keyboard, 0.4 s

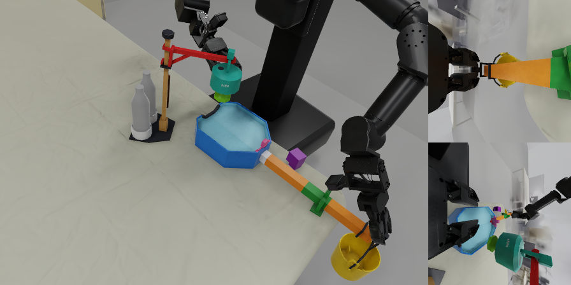R 157 667 972, 59 44 -68, -75 0 -66, 40. L 611 800 440, 48 76 -43, 66 0 75, 16. Camera 865, 9 72 69, 99 -13 0

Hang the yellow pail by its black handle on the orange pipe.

R> x1 L> d1 x16
